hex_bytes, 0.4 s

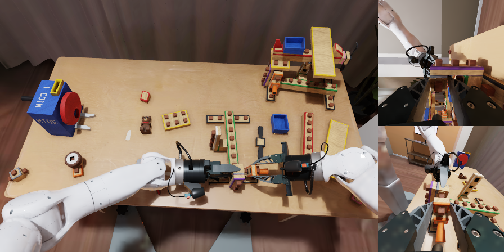R 196 726 237, -87 48 11, -1 -23 97, 30. L 140 733 240, 100 -1 1, 1 100 0, 31. Camera 829, 0 88 47, 100 0 0

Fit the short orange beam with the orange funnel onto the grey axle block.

81780B81A8C980396FFFF800800800800800800FFF
